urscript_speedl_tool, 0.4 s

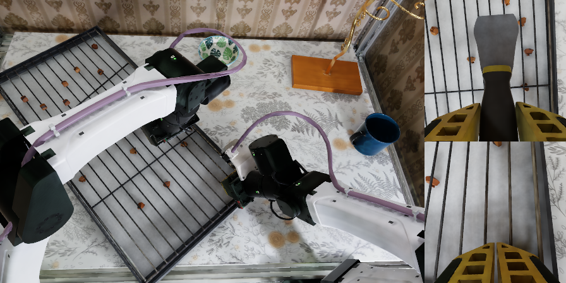R 86 680 263, -52 78 34, 71 18 68, 0. L -68 586 344, -26 93 26, 78 4 63, 30. Camera 727, 6 88 48, 100 -7 0

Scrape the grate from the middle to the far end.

speedl(in_tool([0.000, 0.000, 0.000, 0.00, 0.00, 0.00]), a=5) # right
rq_move(255) # right
speedl(in_tool([0.131, -0.008, 0.052, 0.00, -0.04, -0.03]), a=5) # left
rq_move(255) # left
